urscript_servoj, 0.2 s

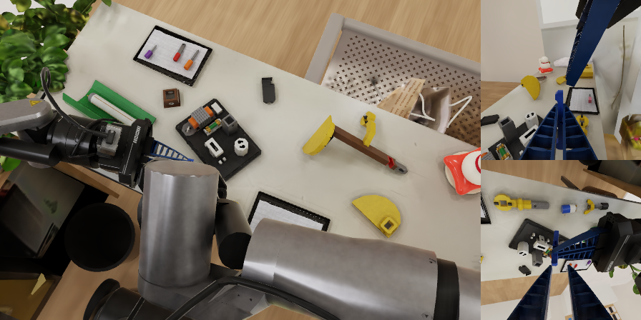R joints -114 -62 89 -133 103 -60 8, 347 -14 183, 38 27 -88, -18 96 22, 21. L joints -36 56 -55 -93 -7 -43 37, 362 1 133, 15 -99 1, -99 -16 -7, 6. Camera 228 -157 758, 27 10 -96, 35 -94 0
servoj([-1.9946, -1.0873, 1.5586, -2.3261, 1.7970, -1.0402, 0.1437]) # right
rq_move(202) # right
servoj([-0.6323, 0.9782, -0.9611, -1.6278, -0.1160, -0.7484, 0.6434]) # left
rq_move(239) # left

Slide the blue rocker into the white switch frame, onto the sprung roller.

servoj([-1.9799, -1.0874, 1.5444, -2.3245, 1.7980, -1.0449, 0.1395]) # right
rq_move(200) # right
servoj([-0.5773, 1.0054, -0.9557, -1.6818, -0.0505, -0.7137, 0.5833]) # left
rq_move(255) # left
